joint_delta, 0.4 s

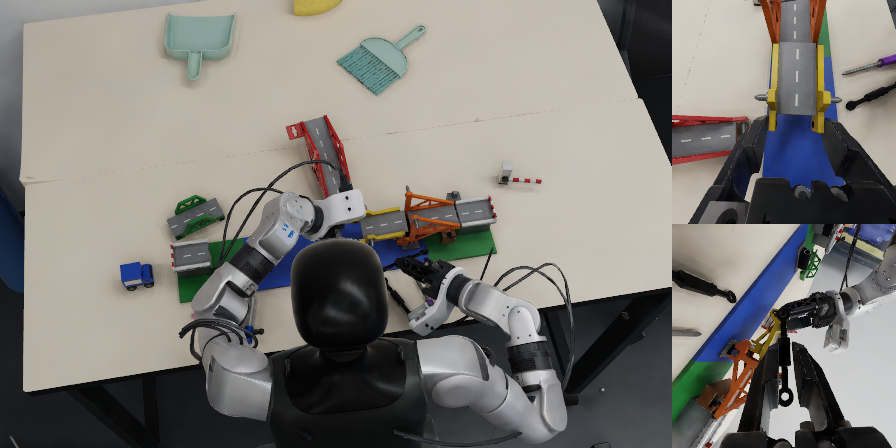R joints 5 -41 -19 -27 -59 -51 18, 241 -123 96, 66 65 -37, -4 52 86, 12. L joints -66 22 -38 12 -4 41 -57, 331 -58 62, 14 -70 -70, -99 -7 -13, 52. Camera -355 48 1332, 48 -5 -87, -10 -100 0

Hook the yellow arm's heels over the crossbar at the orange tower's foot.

R500500500500500500500488 L461469502621483471453487
